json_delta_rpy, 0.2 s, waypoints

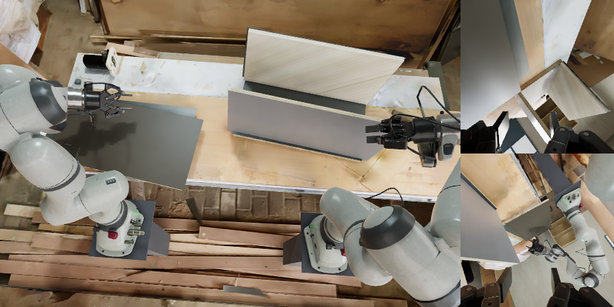R 236 -429 436, 3 91 -41, -85 24 46, 52. L 440 421 176, 25 -89 -37, 77 -5 63, 53. Camera -193 -21 1274, 37 1 -93, 7 -100 2

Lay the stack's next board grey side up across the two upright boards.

{"right": {"position": {"x": -1.2, "y": 36.3, "z": -0.7}, "rotation": {"roll": -0.5, "pitch": 1.5, "yaw": -1.4}, "grip": 0.60}, "left": {"position": {"x": 1.2, "y": 28.8, "z": -2.2}, "rotation": {"roll": -0.2, "pitch": -3.5, "yaw": 0.5}}}
